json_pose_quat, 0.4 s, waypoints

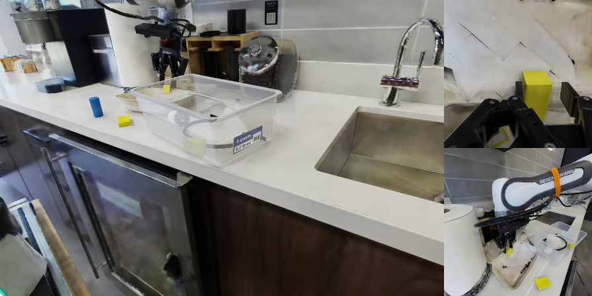R 575 334 66, -22 6 -97, -29 95 12, 47. Camera 79 -456 273, 60 65 -46, 71 -70 -6
{"arm": {"position": [0.575, 0.334, 0.066], "rotation": [0.106, 0.151, -0.982, -0.047], "gripper": 0.047}}

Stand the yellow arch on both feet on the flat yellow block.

{"arm": {"position": [0.576, 0.331, 0.060], "rotation": [0.097, 0.155, -0.982, -0.047]}}
